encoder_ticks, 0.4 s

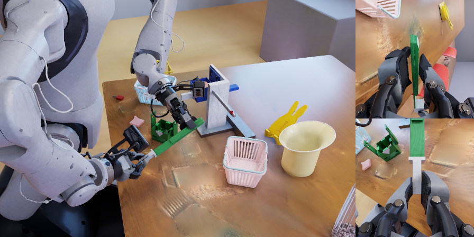R joints 1 -2 -72 -115 -28 -6 -42, 211 -228 127, 62 70 -36, 58 -72 -39, 11. L joints 2 -82 42 -103 -69 -8 51, 356 -138 176, 57 -72 -39, -7 -52 85, 10. Camera 282 -989 822, 3 81 -59, 100 -3 0
2064,2029,1233,734,1728,1974,1566,11,2072,1110,2526,878,1264,1953,2623,10

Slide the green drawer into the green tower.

2063,2026,1232,736,1728,1974,1563,0,2072,1110,2526,878,1264,1953,2623,25
